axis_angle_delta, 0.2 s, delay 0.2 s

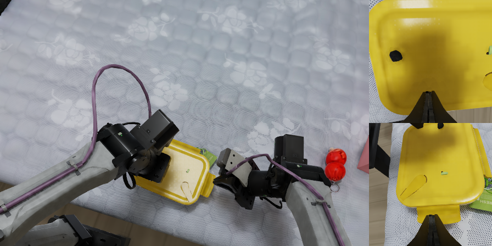R 229 -69 112, -7 77 -63, 97 -10 -23, 0. L 222 98 104, 13 -10 -99, -12 -99 9, 0. Camera 81 -24 806, 37 11 -92, 28 -96 0

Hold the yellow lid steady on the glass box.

right position: 0.3 0.2 -1.1; rotation: -0.19 0.98 0.07 6.9
left position: -0.2 -0.4 0.0; rotation: -0.66 0.75 0.05 2.0
